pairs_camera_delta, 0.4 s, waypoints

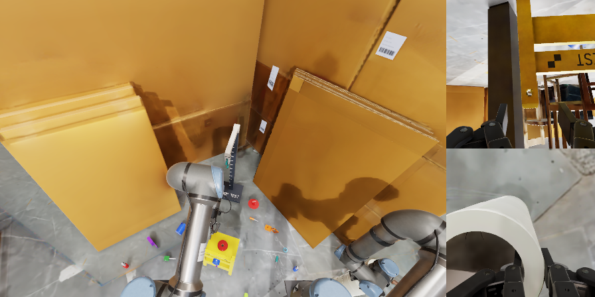R 771 768 1095, -2 70 72, -98 -14 11, 22. L -107 526 1115, -26 92 -28, 95 19 -23, 53. Camera 1576, 2 -70 -72

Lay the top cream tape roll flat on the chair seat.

R: position x=-19 y=-49 z=-22 rotation rx=-0.6 ry=-3.7 rz=-3.7 grip=-21 | L: position x=-71 y=+13 z=+42 rotation rx=+8.7 ry=-19.4 rz=-7.0 grip=+1
